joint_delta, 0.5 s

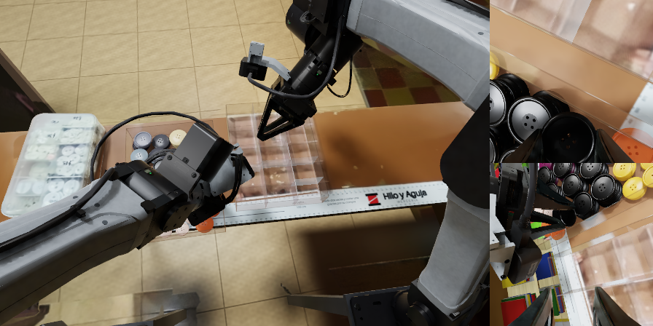R joints 19 122 107 -86 -42 -50, 318 -47 143, -34 59 -73, 79 -23 -56, 29. L joints -43 88 45 -23 -7 25, 258 65 40, 38 -19 -90, -86 -43 -27, 35. Camera 68 40 558, 41 -10 -91, -12 -99 5

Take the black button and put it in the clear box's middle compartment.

R500500500500500500499 L498484509482500498490
